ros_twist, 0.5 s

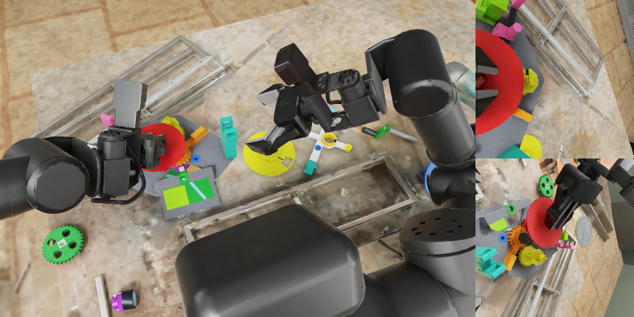R 389 -123 327, 45 68 -58, 84 -55 1, 105. L 462 62 263, 62 -33 -71, -50 -87 -2, 18. Camera 12 44 877, 48 -18 -86, -35 -94 0

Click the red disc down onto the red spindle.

right_twist: {linear: {x: 0.000, y: 0.000, z: 0.000}, angular: {x: 0.00, y: 0.00, z: 0.00}}
right_gripper: {position: 0.106}
left_twist: {linear: {x: 0.000, y: 0.000, z: -0.026}, angular: {x: 0.00, y: 0.00, z: 0.00}}
left_gripper: {position: 0.000}
